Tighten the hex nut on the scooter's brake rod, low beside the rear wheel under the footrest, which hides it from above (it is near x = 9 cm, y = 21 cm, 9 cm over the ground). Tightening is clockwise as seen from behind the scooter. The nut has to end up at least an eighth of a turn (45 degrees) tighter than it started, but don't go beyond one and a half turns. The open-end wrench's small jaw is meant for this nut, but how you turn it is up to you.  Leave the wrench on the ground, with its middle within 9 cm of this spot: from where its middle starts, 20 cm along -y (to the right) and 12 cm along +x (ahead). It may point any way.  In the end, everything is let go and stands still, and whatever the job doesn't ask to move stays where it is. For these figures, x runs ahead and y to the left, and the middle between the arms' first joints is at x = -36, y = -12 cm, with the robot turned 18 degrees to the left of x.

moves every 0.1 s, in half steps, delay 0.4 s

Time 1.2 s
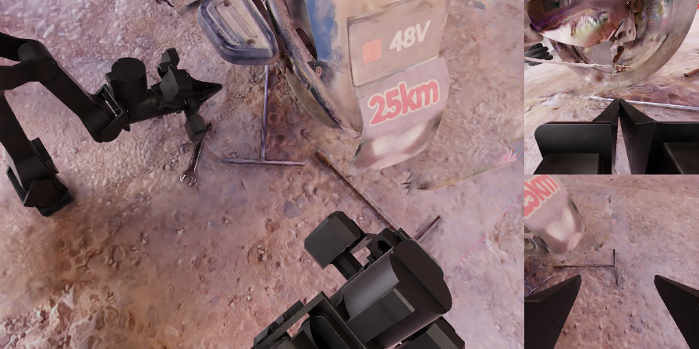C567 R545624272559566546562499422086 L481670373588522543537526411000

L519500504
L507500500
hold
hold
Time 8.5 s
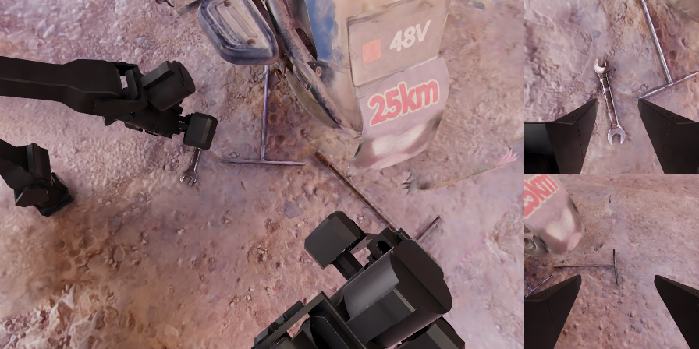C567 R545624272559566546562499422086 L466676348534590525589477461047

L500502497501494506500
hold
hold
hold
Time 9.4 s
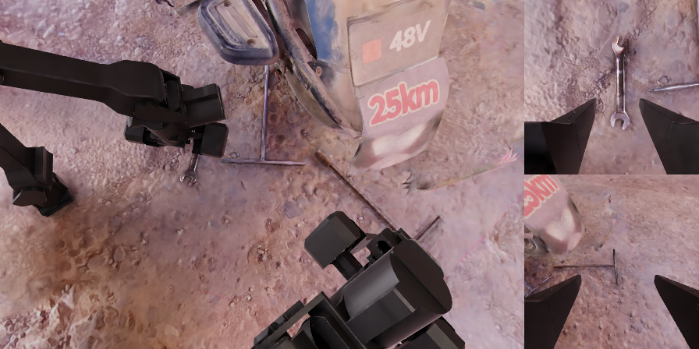C567 R545624272559566546562499422086 L464678343504597524598501481050

L506544512
L503534510500500500494
L502528507
L502520504
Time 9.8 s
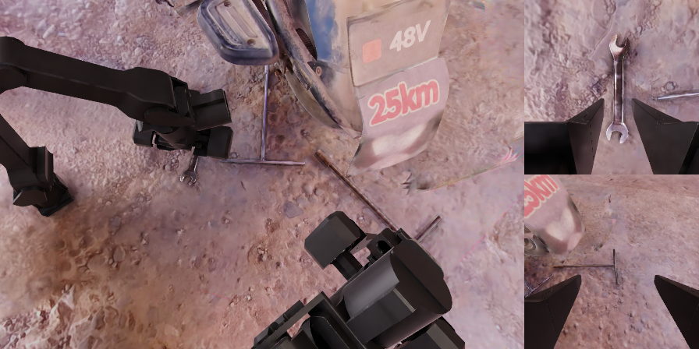C567 R545624272559566546562499422086 L465685345503597524598501483034

L499516504
L500508503
L500504500
hold
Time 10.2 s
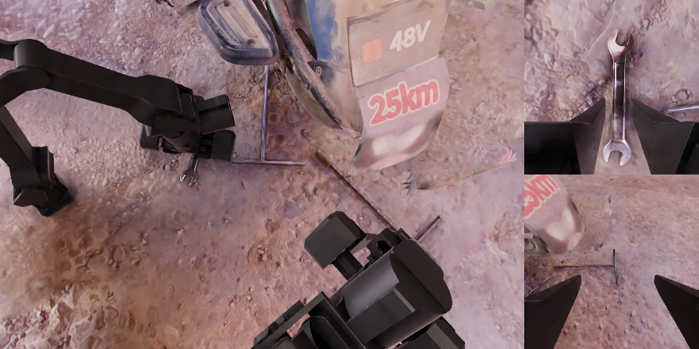C567 R545624272559566546562499422086 L466692347503597524599501483029

hold
hold
hold
hold
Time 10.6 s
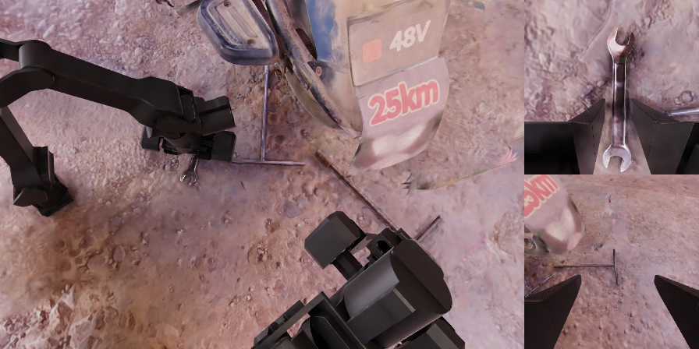C567 R545624272559566546562499422086 L466693347503597524598501483029

L499502502500500500471
L499502502500500500471
L499500502502500501485
L497502500499500502488
L498502499500500500488
L498502499500500500488
hold
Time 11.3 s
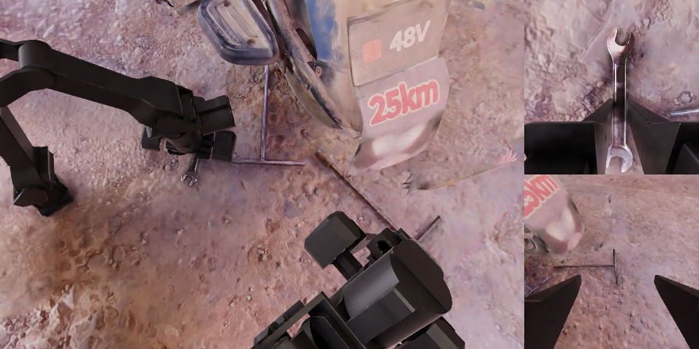C567 R545624272559566546562499422086 L466693347504597524598500483013

hold
hold
hold
L502482497
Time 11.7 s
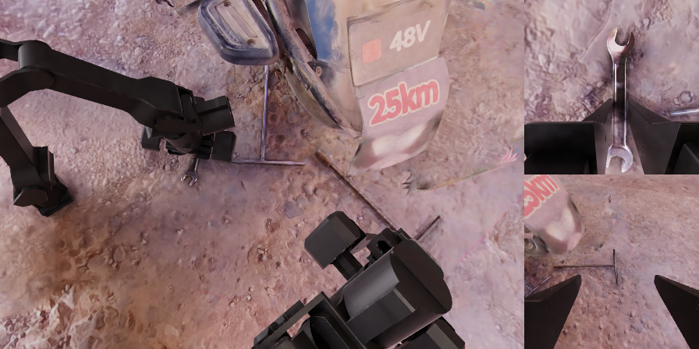C567 R545624272559566546562499422086 L466693347504597524598501482013

L505464494499502502490
L531438476500512500490
L554426458501522498490
L578434439501530498490
L587450427500532500490
L594472421500532500490
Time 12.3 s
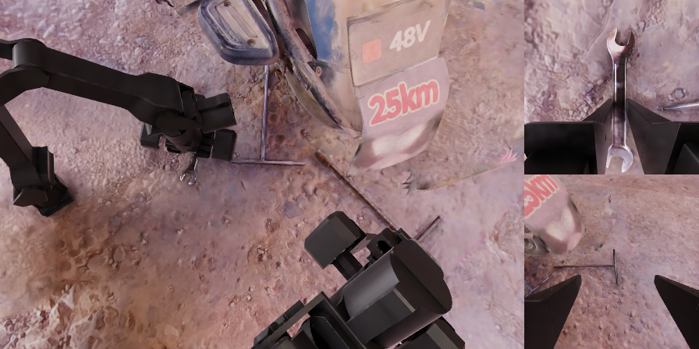C567 R545624272559566546562499422086 L467689346503597524598502481013

L595486419500530500490
L595506419500528500490
L595518419498526499490
L579534431498520499490
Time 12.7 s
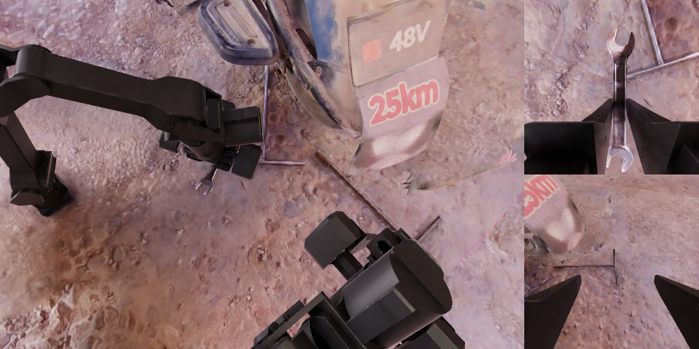C567 R545624272559566546562499422086 L480678335507597523593502464013

L563542445500516500490
L542546467500508500490
L530544477501506498490
L514536491
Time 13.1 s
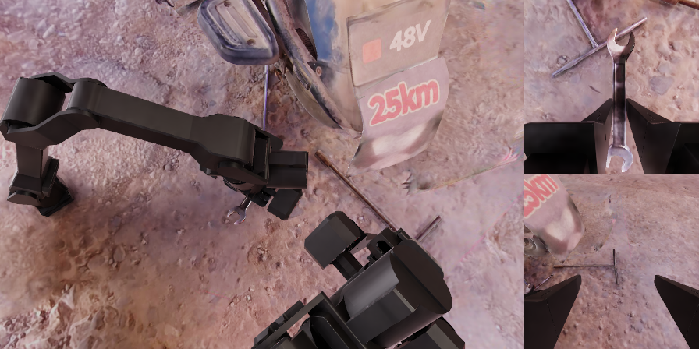C567 R545624272559566546562499422086 L499679319511597521584502446013

L506526495
L503514500
L502508501
hold
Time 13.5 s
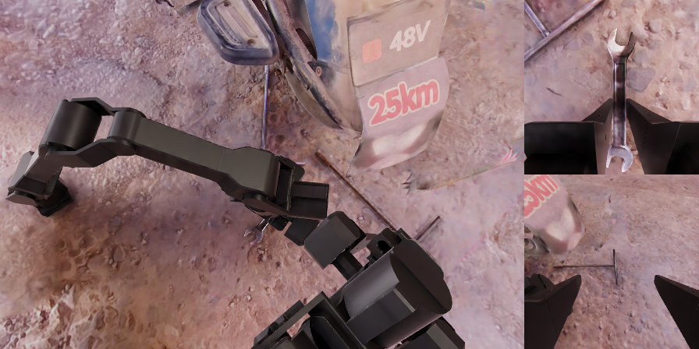C567 R545624272559566546562499422086 L508689311513597520580502440013

hold
hold
hold
hold
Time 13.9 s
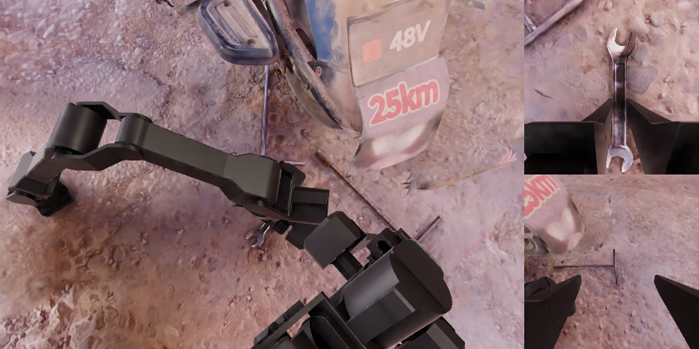C567 R545624272559566546562499422086 L509692310513597520579502439013

L501500498500500500514
L501498498500500500511
L500500500500500500510
L500500500500500500495
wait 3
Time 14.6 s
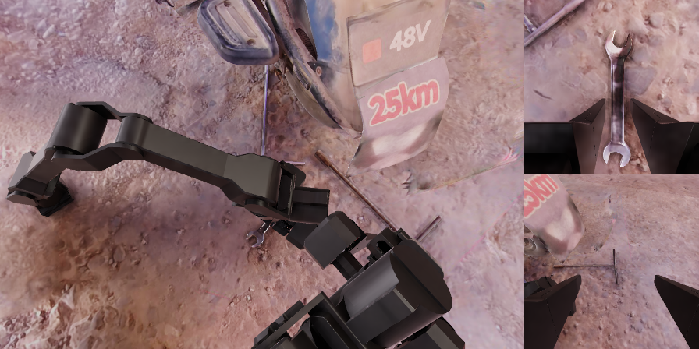C567 R545624272559566546562499422086 L509692310513597520580502439024

hold
L498484499
L498468499
L493438500498500499516
L489418502500500500516
L482408501500500500533
